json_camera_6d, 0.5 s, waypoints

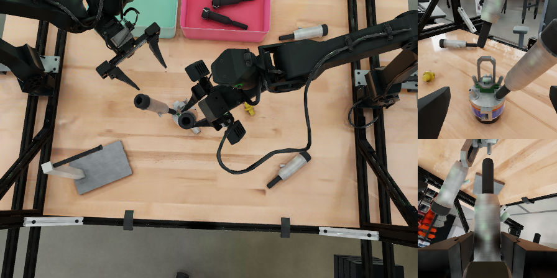R -40 -48 696, -76 39 52, 53 84 14, 30. L -144 -155 783, 64 75 12, -74 66 -13, 79. Camera 884, 0 -20 -98
{"right": {"position": [-0.040, -0.048, 0.696], "rotation": [0.384, -0.380, 0.841, 0.525, 0.840, 0.139], "gripper": 0.030}, "left": {"position": [-0.144, -0.155, 0.783], "rotation": [0.178, 0.005, -0.984, -0.743, 0.656, -0.131], "gripper": 0.079}}

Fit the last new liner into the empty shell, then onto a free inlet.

{"right": {"position": [-0.084, -0.022, 0.731], "rotation": [0.382, -0.379, 0.843, 0.523, 0.841, 0.141], "gripper": 0.000}, "left": {"position": [-0.144, -0.155, 0.783], "rotation": [0.179, 0.004, -0.984, -0.743, 0.656, -0.132], "gripper": 0.080}}
